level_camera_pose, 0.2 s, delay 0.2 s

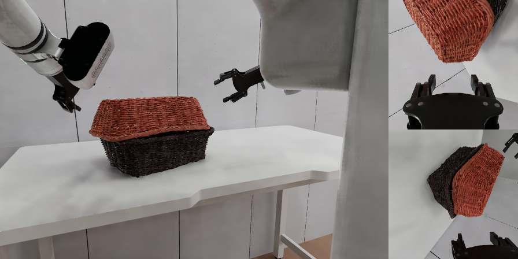R 91 33 816, -87 42 25, -48 -84 -26, 59. L -241 30 560, -4 43 90, -37 83 -41, 58. Camera 235, 0 19 98, 100 0 0
R523508454413542525452416474059 L440507390496543590463583459058

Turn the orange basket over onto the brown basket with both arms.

done
